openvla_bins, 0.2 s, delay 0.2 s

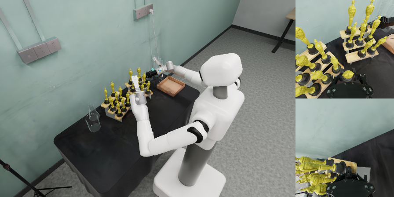R -33 -198 1596, -89 29 34, 41 22 88, 0. L -102 -19 1356, -24 -7 97, 95 -22 22, 28. Camera 1115, 0 -72 -69

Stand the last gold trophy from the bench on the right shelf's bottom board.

128 128 128 128 128 128 0 126 114 148 129 132 132 0
